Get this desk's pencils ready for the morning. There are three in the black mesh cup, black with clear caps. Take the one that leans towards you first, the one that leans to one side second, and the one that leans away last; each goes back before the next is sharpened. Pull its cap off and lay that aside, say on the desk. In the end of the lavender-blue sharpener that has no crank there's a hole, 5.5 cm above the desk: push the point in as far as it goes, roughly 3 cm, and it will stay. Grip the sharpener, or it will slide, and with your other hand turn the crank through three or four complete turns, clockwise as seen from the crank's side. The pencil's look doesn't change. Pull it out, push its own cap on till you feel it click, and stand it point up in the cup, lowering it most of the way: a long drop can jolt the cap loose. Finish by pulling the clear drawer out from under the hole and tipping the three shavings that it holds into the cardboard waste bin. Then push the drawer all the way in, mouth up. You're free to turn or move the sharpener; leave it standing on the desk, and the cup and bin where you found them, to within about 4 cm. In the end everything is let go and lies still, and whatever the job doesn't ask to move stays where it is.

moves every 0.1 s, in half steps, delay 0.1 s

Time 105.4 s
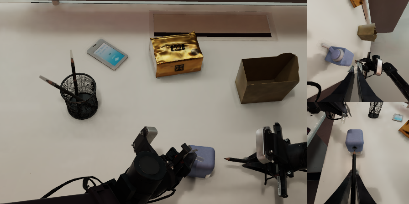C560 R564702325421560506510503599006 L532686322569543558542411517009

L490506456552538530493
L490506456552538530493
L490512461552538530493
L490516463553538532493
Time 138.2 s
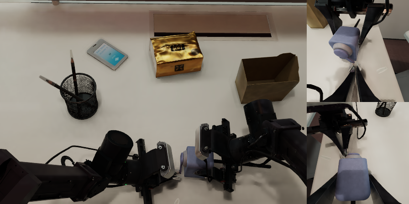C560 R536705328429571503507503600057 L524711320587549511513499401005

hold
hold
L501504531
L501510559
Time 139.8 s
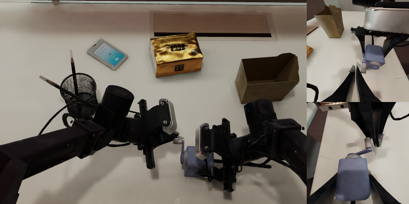C560 R536705328429571503507503600057 L525696338587548512513500401005

L499482448
L499496448
L493504440
L499500448
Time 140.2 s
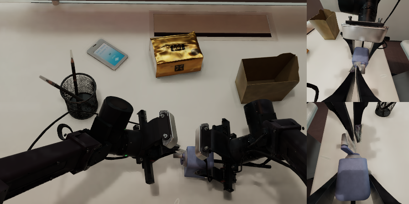C560 R536705328429571503507503600057 L524694327587549510512499401005

L502510460
L499524469
L498532465
L499514481
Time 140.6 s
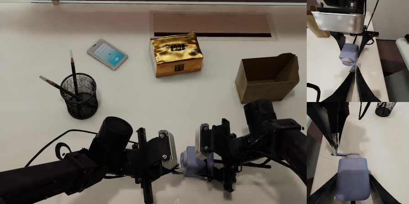C560 R536705328429571503507503600057 L524697318587549510512499401005

L501512497
L501516504
L498524501
L497526499
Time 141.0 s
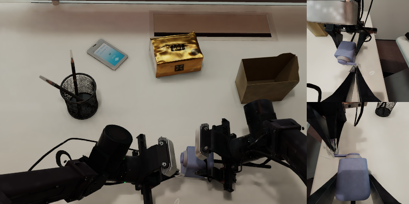C560 R536705328429571503507503600057 L524700317587548510512500401005

L498520501
L499518503
L498518501
L498520501
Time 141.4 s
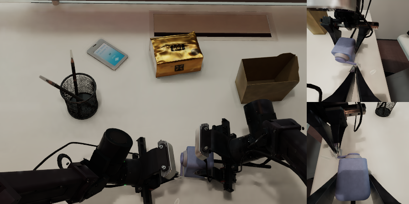C560 R536705328429571503507503600057 L524703317587548510512500401005

L498516501
L498510501
L498504501
L498504501
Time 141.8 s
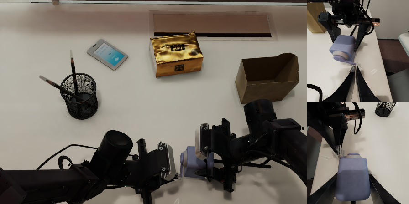C560 R536705328429571503507503600057 L524705317587548510512500401005

L497504499
hold
hold
hold
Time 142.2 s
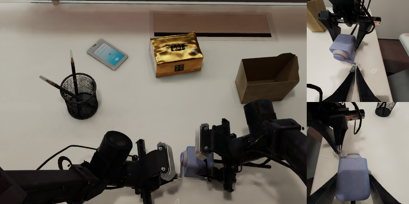C560 R536705328429571503507503600057 L524706317587548511513499401005

hold
hold
hold
R500500500500500500520 L494498499
R500500500500500500520 L489496498
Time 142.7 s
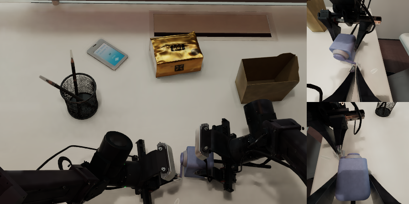C560 R536705328429571503507503600059 L524706317587549511513499401005

R514496500501500502515 L476490500
R529492500501500504500 L467486501
R547486498500500507500 L468490478499490496507
R554480495501500512500 L474496455502478492507
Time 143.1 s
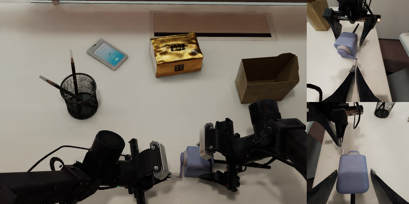C560 R539703328427569503507503600076 L519705316586549513516499401006

R553482493501500512492 L487498448503470491514
R546484493501498512492 L497494463505470489510
R536488493500498510494 L500492476505474489506
R520496491499498506500 L500492490503482493500
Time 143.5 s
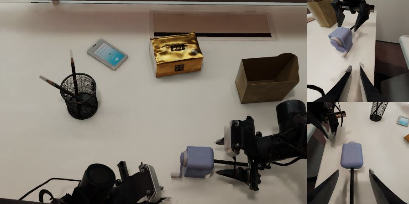C560 R549699328422563506509502600069 L516706306585546527530500405021

R513500491498498504482 L500492490504486495510
R510500493498498504482 L499496488502486496509
R511500495498500504490 L500498486502488496505
R509500496498500504500 L499496491502488496500
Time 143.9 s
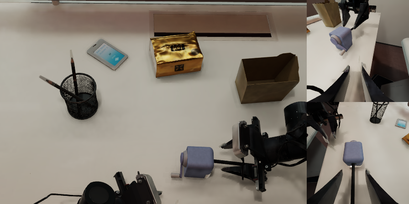C560 R551699328420560505508502600051 L516706303583544534538500407030

R507500496 L499494491502488496500
R508502494498500504500 L499496491502488496500
R508500494 L499496491502488496500
R507502496 L499496496502492496500
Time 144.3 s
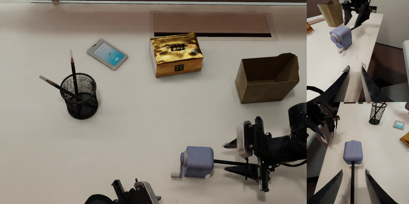C560 R553698328419558506508501600051 L516706300582542540544500410030

R504502495
R502502496
R501502494
R499504496
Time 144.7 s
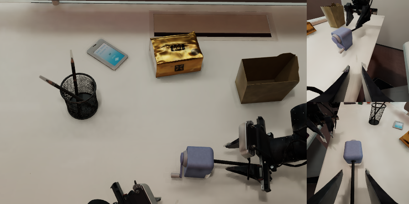C560 R553698328419558506508501600051 L516706300581541542546500411030

R499504496
R501504494
R501504494
R501504494
R499504496
R499504496
R501504494
R501504494
R501504494
R497512495497498502489 L511514505
R494520494497494502489 L521528510
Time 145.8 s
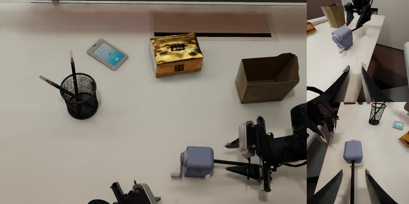C560 R553698328418557506508501600049 L516706300581541542546500411030

R490530492496492501481 L534528515
R488532493497492499486 L543520521
R482528495499494498492 L543508521
R481524496 L537502519
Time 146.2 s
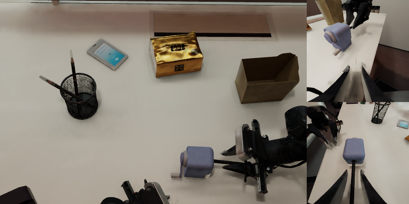C560 R551702327418557502504502600028 L522712303581541542546500411030

R488516496 L521498510
R496510498 L507504503
R502506496494500499473 L500506500498500501471
R501506494494500499473 L500504500498500501471
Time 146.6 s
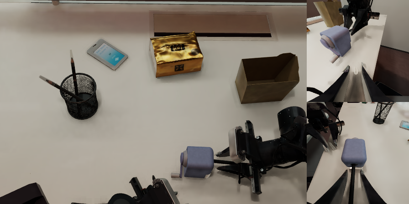C560 R549704327418557502502500600021 L526711305581540542546501411023

R501504494496500498486 L500500500498500501484
R501504494496500498495 L500500500500500500492
R502504496497500499495 L500500500500500500492
R502504496497500499495 L501498502500500500492
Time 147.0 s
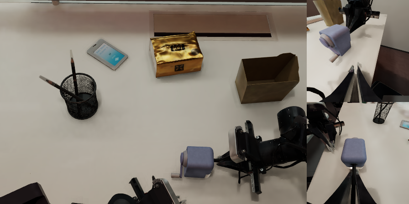C560 R549704327418557502502501600006 L526712305581540542546500411009

R501504494
R501504494
R511506495 L500484500
R520506494 L500470500
R534508494 L500460500
R540508492 L499460498
R540508492 L499476498
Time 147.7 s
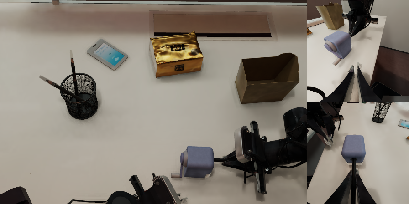C560 R553704328417556502503501600006 L526706305581540543546500411009

R535508491 L500492500
R527508489
R517508489495498496495
R515508490495498496495
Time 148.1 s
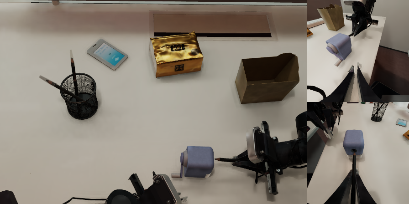C560 R559705328417555503503500600006 L526705305581540542546500411009

R516508492495498496495
R520510491495500496495
R519510489495500496495
R519508489495498496495
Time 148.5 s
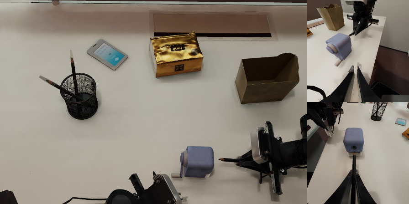C560 R561705328417556503504500600006 L526705305581541542546500411009

R513508491495498496495
R508508490493498497495
R503508491493498497495
R503508491493498497495
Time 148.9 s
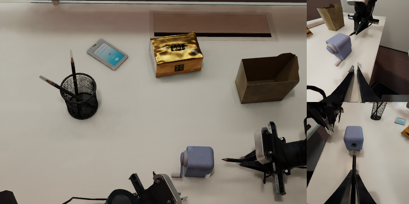C560 R563705328417556503504500600006 L526705305581541542546500411009

R503506491495498496495
R503506491495498496495
R503506491495498496495
R503506491
R503506491
R503506491
R503504493
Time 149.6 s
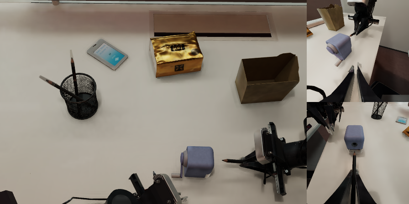C560 R563705327417556502503501600006 L526704305581541542546500411009

R502504496
hold
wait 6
R489460502501500504495 L497490502492490491493
R479420505500498507495 L494478506483480482493
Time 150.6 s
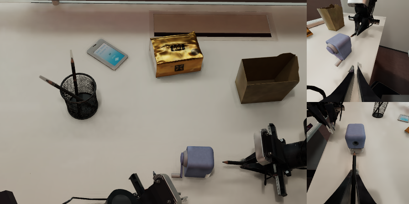C560 R563705327418557501503502600006 L526704305581540543547499412009

R453410505501498509495 L492464510473468470493
R427422503501498512495 L492456513465460463493
R413444500499500513495 L491452516462456458493
R411454504499504513495 L491454516462456458493
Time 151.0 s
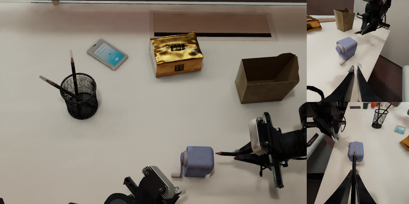C560 R555692327416554499500502600006 L525698307578535553562476425009

R447474507500504510495 L491458518462454458493
R481492508500504507495 L490462521460454459493
R501498504 L491470526460454459493
R498498504 L493478529460454459493
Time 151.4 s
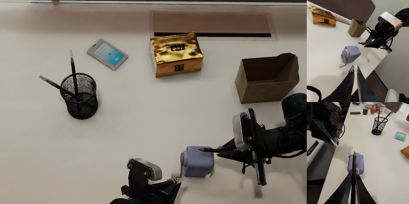C560 R546689327414552499500502600006 L524689310569529567569445453009

R497496502 L495486535460454459493
R497496502 L497490538460456459493
R496496501 L496498541459456460493
R494496502 L496504541459456460493
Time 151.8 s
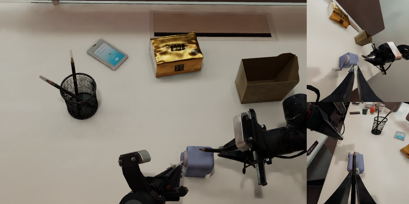C560 R547689327414552499501502600006 L524684317556529578559420488009

R495496503 L495504542460454462493
R495494503 L495504542460454462493
R497494502 L495504542458454463493
R497494502 L495506542458454463493
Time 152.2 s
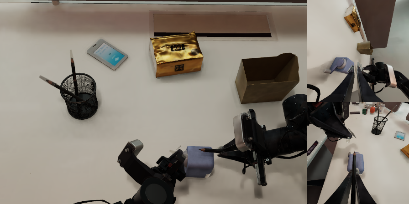C560 R547689327414552499501503600006 L524682325541537583535409522009

R495494503 L492512524473470477493
R495494503 L491516508487484492493
R495494503 L493514500496494501493
R495494503 L496508501
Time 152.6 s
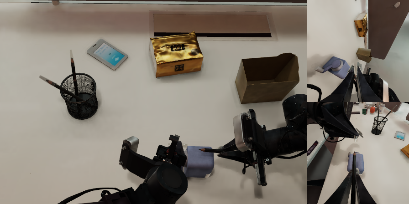C560 R547689327414552499501503600006 L524683329533544584518410540009

R497494502 L498504501
R497494502 L498504501
R495494503 L498504501
R495494503 L498506501
R497494502 L498506501
R497494502 L498504501
R495494503
R495494503 L498504501
R495494503 L498504501
R497494502 L498504501
R497494502 L498504501
R495494503 L498504501
R495494503
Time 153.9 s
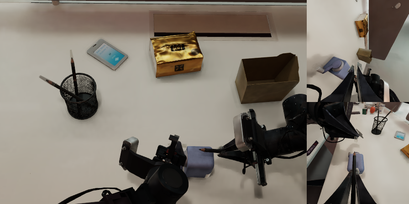C560 R547689327414552499501503600006 L524683330533544584517410541009

R495494503
R497494502
R497494502
R495494503
R495494503
R495494503
R495494503
R497494502 L515502497
R497494502 L527504494
R495494503 L529506490
R495494503 L522504493
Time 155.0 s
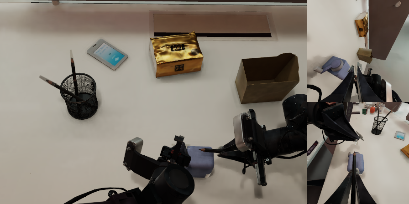C560 R547689327414552499501503600006 L526684329532544584519410540009

R495494503 L513502498
R497494502 L513502498
R497494502 L515502497
R495494503 L518502495
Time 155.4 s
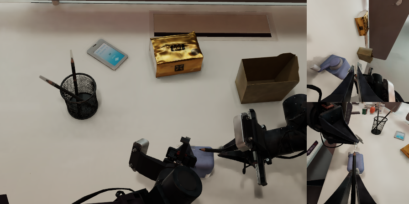C560 R547689327414552500501502600006 L529685329531544584519410540009

R494494502 L523502494
R493494500 L520502494
R493494500 L517500496
R493494500 L519500497
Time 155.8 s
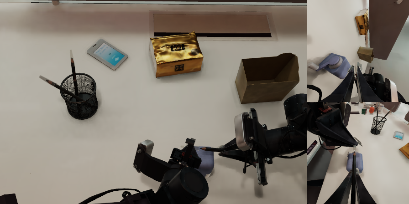C560 R547689328414552500502502600006 L531685329530544584519410540009

R493494500 L517498496
R493494497 L509498496
R496498498 L504500495
hold
